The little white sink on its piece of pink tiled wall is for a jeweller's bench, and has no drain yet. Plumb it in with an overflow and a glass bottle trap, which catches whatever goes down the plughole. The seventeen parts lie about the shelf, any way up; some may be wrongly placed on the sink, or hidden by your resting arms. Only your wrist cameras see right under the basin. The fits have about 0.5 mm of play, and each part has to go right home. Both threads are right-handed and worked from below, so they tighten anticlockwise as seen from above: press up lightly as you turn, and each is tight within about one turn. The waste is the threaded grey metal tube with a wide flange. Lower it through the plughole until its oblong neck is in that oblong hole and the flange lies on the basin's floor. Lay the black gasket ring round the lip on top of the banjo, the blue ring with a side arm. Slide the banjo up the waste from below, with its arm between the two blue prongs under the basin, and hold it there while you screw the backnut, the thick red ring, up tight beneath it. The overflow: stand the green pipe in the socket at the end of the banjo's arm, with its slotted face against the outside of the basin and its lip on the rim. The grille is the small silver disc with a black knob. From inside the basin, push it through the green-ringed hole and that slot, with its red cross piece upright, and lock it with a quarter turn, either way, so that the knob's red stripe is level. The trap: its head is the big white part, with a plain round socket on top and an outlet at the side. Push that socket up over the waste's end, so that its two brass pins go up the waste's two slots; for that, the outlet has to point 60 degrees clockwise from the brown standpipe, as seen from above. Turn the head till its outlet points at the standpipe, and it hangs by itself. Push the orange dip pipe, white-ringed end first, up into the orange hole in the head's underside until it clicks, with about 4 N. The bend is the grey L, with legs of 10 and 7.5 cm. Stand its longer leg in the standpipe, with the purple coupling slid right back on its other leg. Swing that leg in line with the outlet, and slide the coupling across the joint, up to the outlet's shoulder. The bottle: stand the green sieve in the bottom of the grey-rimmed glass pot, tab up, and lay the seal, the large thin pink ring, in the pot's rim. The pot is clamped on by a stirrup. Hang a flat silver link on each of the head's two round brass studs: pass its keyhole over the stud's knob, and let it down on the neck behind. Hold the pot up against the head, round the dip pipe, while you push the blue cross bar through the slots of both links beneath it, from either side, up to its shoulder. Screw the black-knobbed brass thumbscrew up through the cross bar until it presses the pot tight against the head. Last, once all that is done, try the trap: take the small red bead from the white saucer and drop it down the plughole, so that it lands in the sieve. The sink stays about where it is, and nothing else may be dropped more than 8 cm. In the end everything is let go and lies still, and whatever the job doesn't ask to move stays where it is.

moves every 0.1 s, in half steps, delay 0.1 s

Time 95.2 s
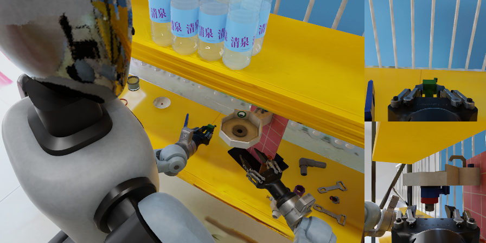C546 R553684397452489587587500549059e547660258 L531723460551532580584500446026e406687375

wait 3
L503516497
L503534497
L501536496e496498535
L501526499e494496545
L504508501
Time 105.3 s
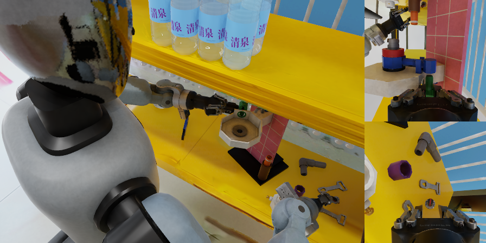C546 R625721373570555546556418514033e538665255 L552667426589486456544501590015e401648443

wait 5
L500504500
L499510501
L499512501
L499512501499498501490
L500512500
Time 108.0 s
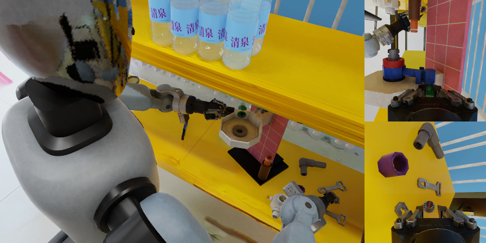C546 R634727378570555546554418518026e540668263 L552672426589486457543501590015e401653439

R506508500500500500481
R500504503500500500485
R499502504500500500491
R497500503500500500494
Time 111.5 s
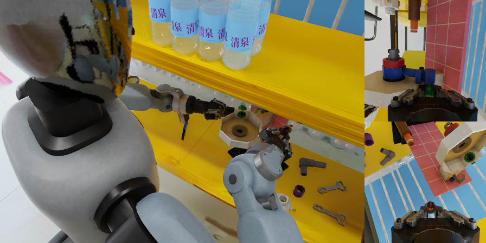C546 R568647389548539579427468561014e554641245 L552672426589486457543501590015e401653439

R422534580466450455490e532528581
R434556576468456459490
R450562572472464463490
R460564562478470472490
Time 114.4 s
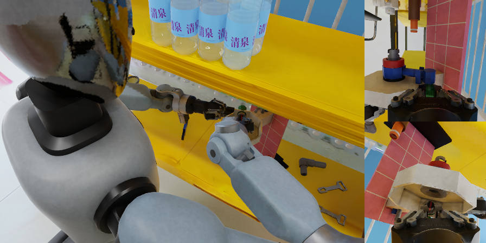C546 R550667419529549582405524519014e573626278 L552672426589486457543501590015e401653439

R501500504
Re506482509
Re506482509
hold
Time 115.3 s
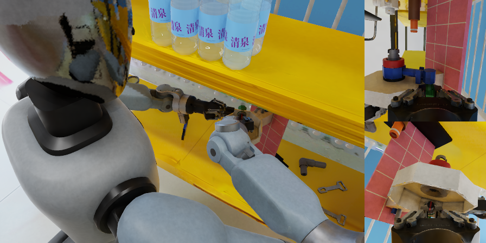C546 R550667419529549582405524519014e574624279 L552672426589486457543501590015e401653439

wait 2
R501500501501500504490
R503498500503502509490
R504500499504502518490
R503500500505500528490
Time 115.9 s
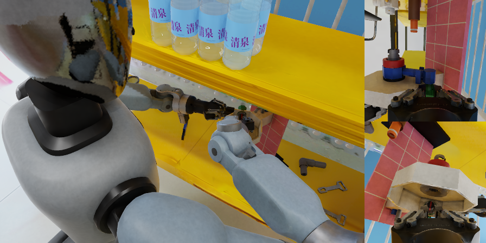C546 R550667420526549583404517520014e573624277 L552672426589486457543501590015e401653439

R504500499507500533490
R504500499507500533490
R504500499507502533490
R504500499508502534490
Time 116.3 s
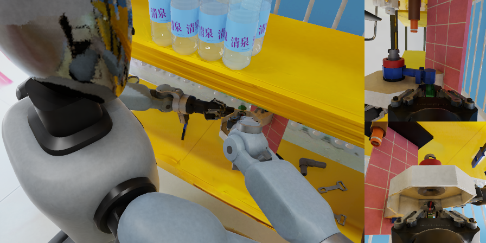C546 R550667420514550585402492520014e572624271 L552672426589486457543501590015e401653439

R503502500508500534490
R504502499507500535490
R504502499507500535490
R504502499507500533490
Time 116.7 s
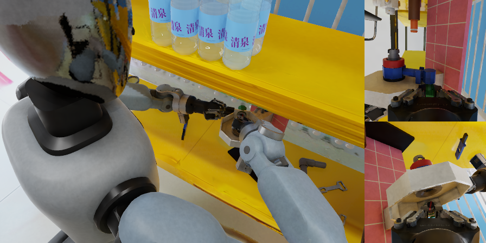C546 R550667420501548588408467519014e570625266 L552672426589486457543501590015e401653439

R503502500507502533490
R503502500505502531490
R501500499504500521490
R500500500504500513490e492514491
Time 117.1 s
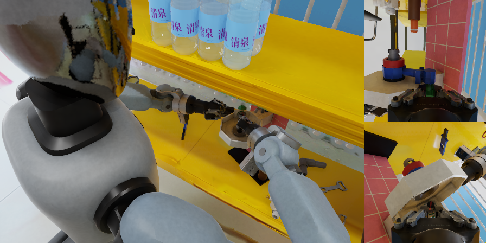C546 R550667420492543590416448518014e569626263 L552672426589486457543501590015e401653439

R500500500501500507514e494512494
R500500500500500503509
R500500500501500501506
hold
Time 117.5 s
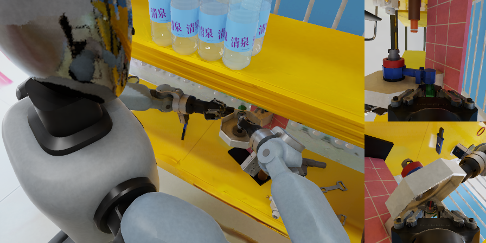C546 R550667420491542590418445517022e568628262 L552672426589486457543501590015e401653439

hold
hold
R499498499499500496500
R499498499499498493500
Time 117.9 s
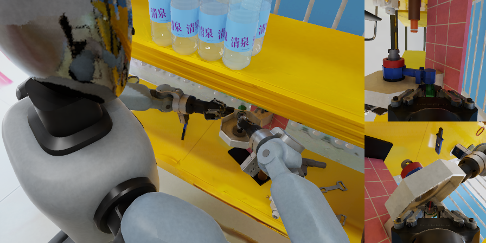C546 R550667420491543590418446518022e568628262 L552672426589486457543501590015e401653439

R494498500497498483500
R497502500495500475500
R490498501495498472500
R492498500495498469500
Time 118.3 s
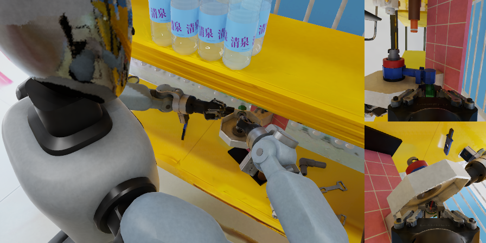C546 R550667420498546589410460519022e569627264 L552672426589486457543501590015e401653439

R492498500493498467500
R490498501492498469500
R493498501493500470500
R494498500495500469500e504508524
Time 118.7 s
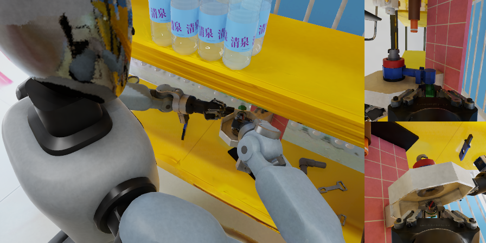C546 R550667420510549586404483521022e571626268 L552672426589486457543501590015e401653439

R492500500493498467500
R492502500492498469500
R493500499493498470500
R494498500496500473500
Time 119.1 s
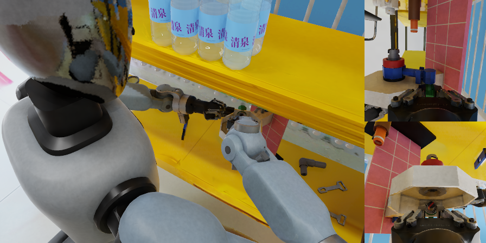C546 R550667420521550584402507520022e572627274 L552672426589486457543501590015e401653439

R497500500496500482500
R497500500497498489500
R503496500499500493486
R497498500500500497486
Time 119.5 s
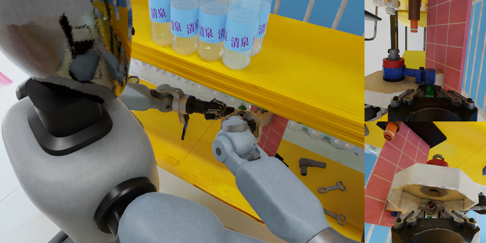C546 R550667420526550583403517520017e572627277 L552672426589486457543501590015e401653439

R497498500500500500491
R500500500500500500495
R500498500500500500495
R500498500501500499495
hold
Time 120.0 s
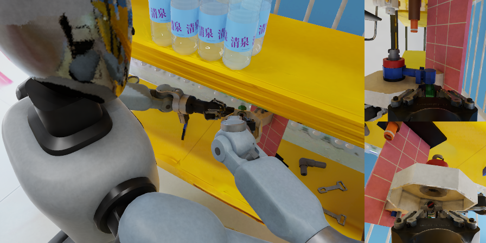C546 R550667420526549583403517520014e572627277 L552672426589486457544501590015e401653439

hold
R500500500500500503490
R501500499501500507490
R503500500503500517504
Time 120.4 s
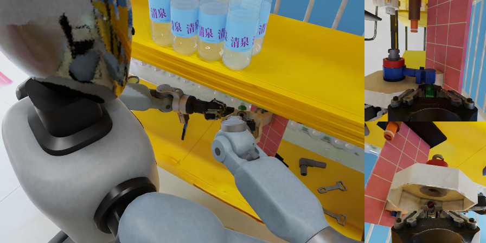C546 R550667420525550583403515520014e572627276 L552672426589486457544501590015e401653439

R503500500505502525500e499490476
R503500500507502530490
R504500501507500530490
R506500500505500531504
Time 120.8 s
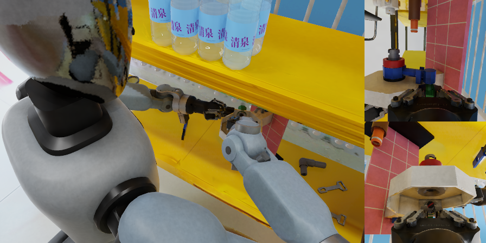C546 R550667420515550585402494520014e572626271 L552672426589486457544501590015e401653439

R504500499505500531500
R504500499507500530490
R503502500508502531490
R503502500507502533504
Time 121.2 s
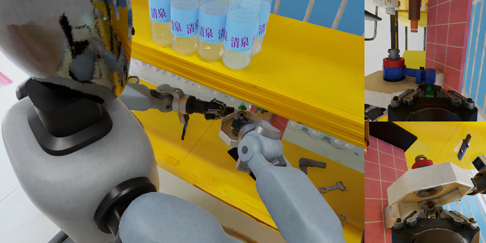C546 R550667420503548588407470520014e570626266 L552672426589486457544501590015e401653439

R503502500505500531500
R503500500505500528490
R503500500505500528490e489520486
R503500500506500520504e490518490
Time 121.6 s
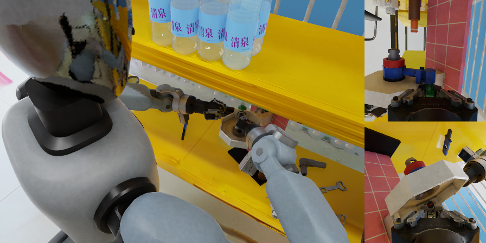C546 R550667420493544590415450518014e569627263 L552672426589486457544501590015e401653439

R501500501503500511500
R500500500500500506490
hold
R500500500500500500504
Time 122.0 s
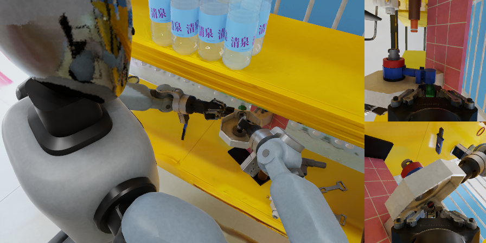C546 R550667420491542590418446517014e568629262 L552672426589486457544501590015e401653439

hold
R500500500500500500514 L500500500500500500514
R500500500500500500509 L500500500500500500506
R500502500500500500506
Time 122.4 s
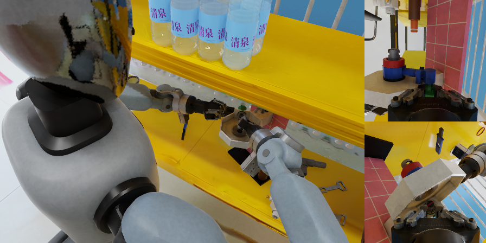C546 R550667420491542590418446517022e568629262 L552672426589486457544501590022e401653439

hold
hold
hold
R506488480 L479504513
R510474462 L457508522
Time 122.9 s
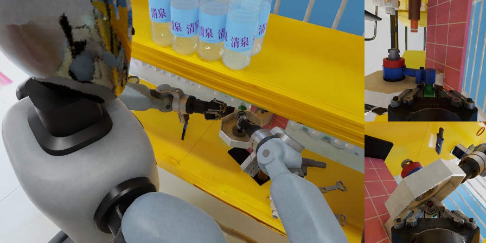C546 R550666418491542590418445517022e567628259 L550672426589485457544502590021e399652439

R503470455501498504500 L442512532
R486470457503496509500 L435512531
R456482467503494520500 L460508520e473498487
R429490477507492530500 L487504507e490514484
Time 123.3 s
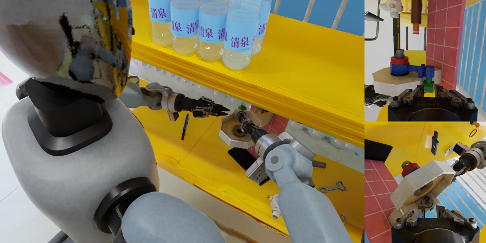C546 R547661410485540590422439514022e565625252 L539674432589486457544501590021e394649439

R415492480508492537500 L500496500
R415490480507492541500
R414480481510492544500
R415474480511492548500e478530480
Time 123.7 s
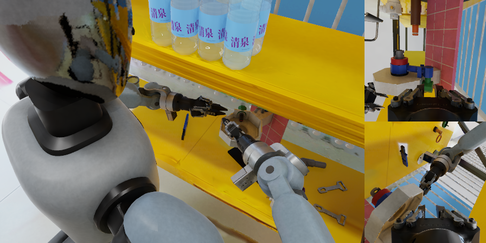C546 R529657407470527592443418505022e562627248 L539674432589486457543502590021e393651437

R421464477514494557500e473534479 Le500518486
R427452477517496562500 Le499520484
R448446478519500565500
R466444480519502568500
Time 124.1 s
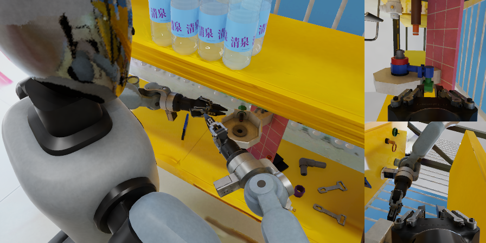C546 R515646402461498592484402491022e557633244 L539674432589486457543502590021e393653436

R492450483518506567507
R511452486518510567507
R537466486517514565509e466548491 Le500518486
R554478486515516564506e462550493 Le500520483
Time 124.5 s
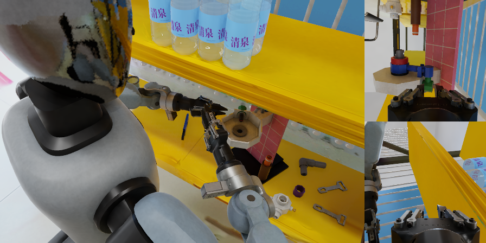C546 R517635399476469592531408477030e552640242 L539674432589486457544501590021e393653436

R574494486515520564508
R585506486514522562505
R593528484511524559507
R599540481511526557505
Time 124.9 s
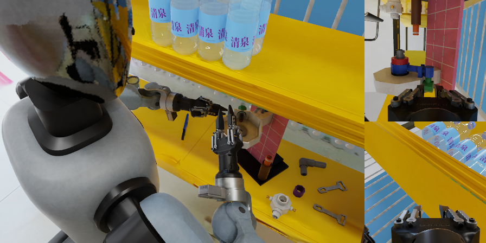C546 R535635395509455589564434460038e545649242 L539674432589485457543501590021e393655434

R601562479507530555507e449552500
R599572478505530554505e446552500 Le502516487
R594584472502530551506 Le502516487
R586588471501530544500
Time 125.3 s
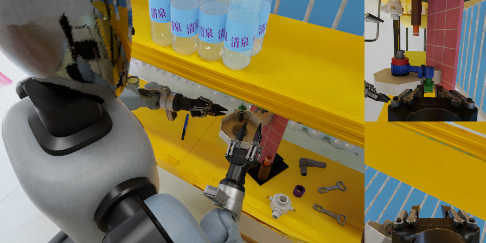C546 R556649391545461581573464442045e536658243 L539674432589486457543502590021e393656433

R574596469498528541505
R567600468497528540500
R558604465495528538500e442540507
R553608465495528538500e436542507
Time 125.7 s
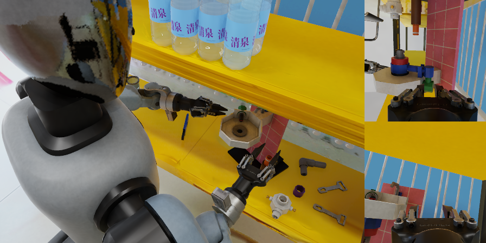C546 R571669384569479569567485428050e529665244 L539674432589486457543501590021e393657432

R543610461494528537500
R534604461493526532500 Le503512489
R524594465493522527500 Le503514489
R519588465493520524500
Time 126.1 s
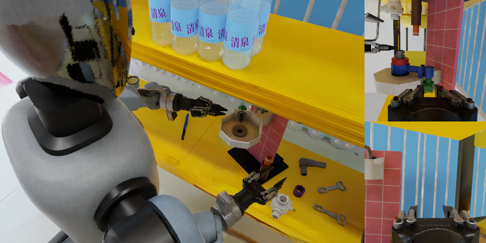C546 R578691376584501555555496417050e518671246 L539674432589486457543502590021e393658432

R513578468493518524500e453522510
R509570472493516521500e450522510
R504558476494514517500
R502548479496512513500
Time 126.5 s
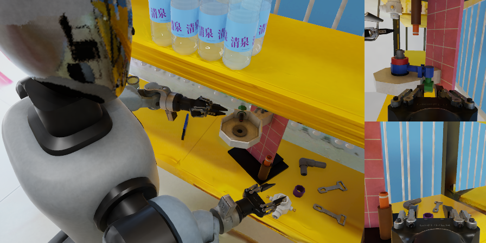C546 R580705370588516544545500411050e512675248 L539674432589486457543501590021e393658431

R500526489497506506500
R500510497
hold
hold
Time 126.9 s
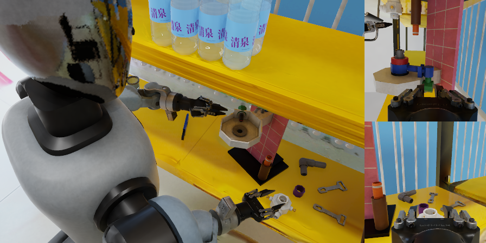C546 R580708369589519542543500410050e510676249 L539674432589486457543501590021e393658431

hold
R514524506
R527546510499500501500
R528546509499500501495
R523532509500500500495
R514520509501500501491
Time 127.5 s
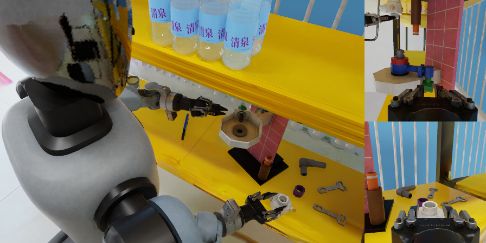C546 R584716370589520542543500410047e511677251 L539674432589486457543501590021e393658431

R510512507501500501493
R504504504500500500479
R501500501500500500482
R501498501500498500488
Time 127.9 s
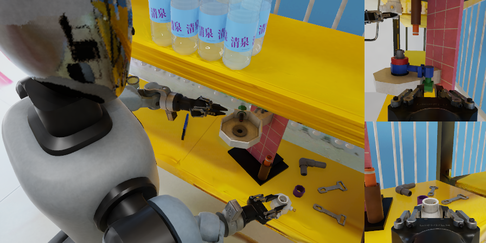C546 R585718371589520542543500409033e511678253 L539674432589486457543501590021e393658431

R501500501500498500491
R501500501500500500491e492502500
R501498501500500500491e492502500
R499482501
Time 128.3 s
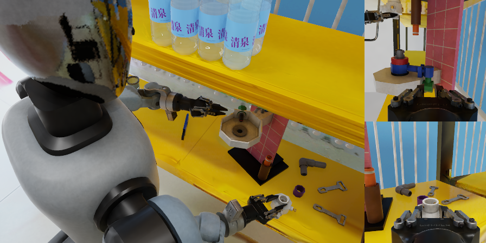C546 R586718371589521542543500410033e511678252 L539674432589486457543501590021e393658431

R499464501
R500442500
R501432499
R503454500
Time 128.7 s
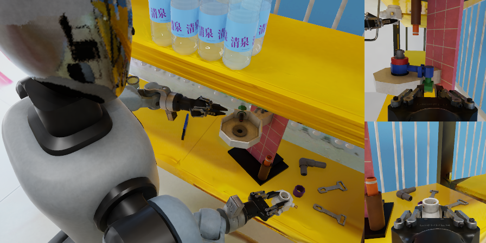C546 R585709371588521542543499410033e511677251 L539674432589486457543501590021e393658431

R501480501e490502499
Re487504501
hold
hold
